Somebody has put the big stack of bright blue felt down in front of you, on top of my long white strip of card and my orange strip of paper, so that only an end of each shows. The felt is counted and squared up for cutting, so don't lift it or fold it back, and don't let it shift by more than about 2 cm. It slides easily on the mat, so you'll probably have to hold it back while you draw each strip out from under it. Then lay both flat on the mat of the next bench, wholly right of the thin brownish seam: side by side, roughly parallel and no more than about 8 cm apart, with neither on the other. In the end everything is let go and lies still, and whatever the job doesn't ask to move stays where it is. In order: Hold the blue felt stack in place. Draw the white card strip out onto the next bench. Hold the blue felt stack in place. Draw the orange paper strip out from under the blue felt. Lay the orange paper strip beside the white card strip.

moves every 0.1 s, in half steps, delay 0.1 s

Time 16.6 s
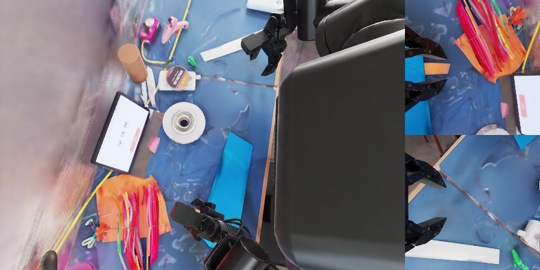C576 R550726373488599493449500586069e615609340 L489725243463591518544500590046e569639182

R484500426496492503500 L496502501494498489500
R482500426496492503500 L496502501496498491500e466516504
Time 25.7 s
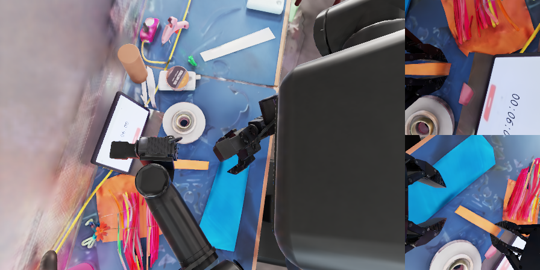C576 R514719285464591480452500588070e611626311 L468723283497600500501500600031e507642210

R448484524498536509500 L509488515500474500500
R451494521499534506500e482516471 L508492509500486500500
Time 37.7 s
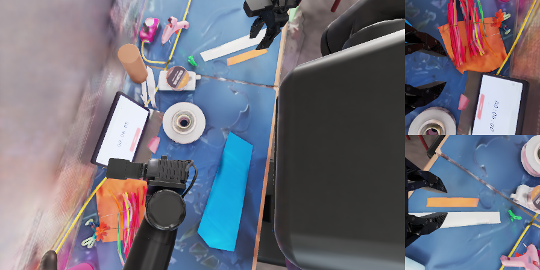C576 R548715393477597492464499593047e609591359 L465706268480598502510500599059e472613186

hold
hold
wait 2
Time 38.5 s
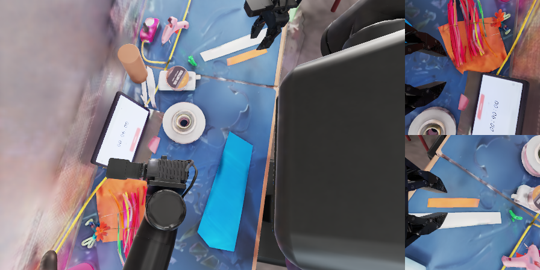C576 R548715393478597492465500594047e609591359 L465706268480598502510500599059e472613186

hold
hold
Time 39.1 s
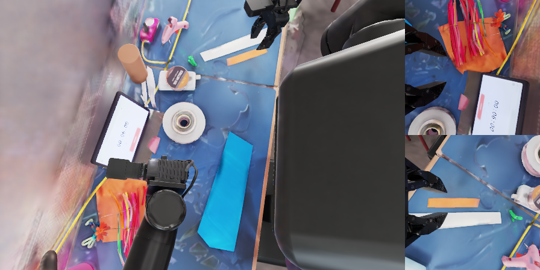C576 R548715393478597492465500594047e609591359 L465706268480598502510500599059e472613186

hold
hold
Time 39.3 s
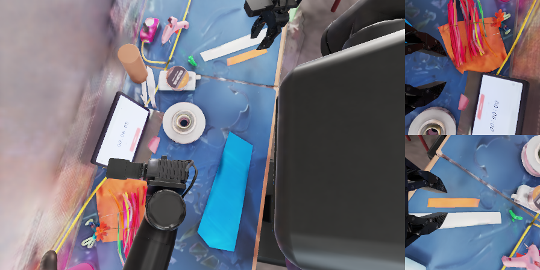C576 R548715393478597492465500594047e609591359 L465706268480598502510500599059e472613186

done
